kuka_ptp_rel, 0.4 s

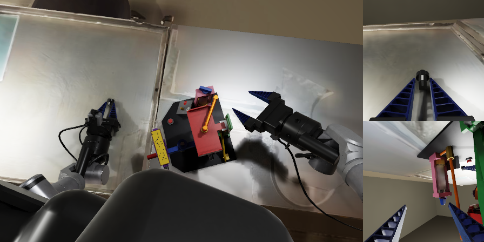R joints -64 -50 100 -60 -25 -39 136, 461 -90 154, 32 79 -52, -92 39 3, 79. L joints -3 17 -23 -35 47 -49 99, 338 366 -14, 94 22 -26, 22 -98 -3, 29. Camera 140 -1 973, 23 9 -97, 35 -94 0

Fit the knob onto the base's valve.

R: GRIP(78.7)
L: PTP_REL {A1 -0.39, A2 -0.21, A3 -0.10, A4 0.82, A5 -0.05, A6 -0.39, A7 -0.33}
L: GRIP(0.0)
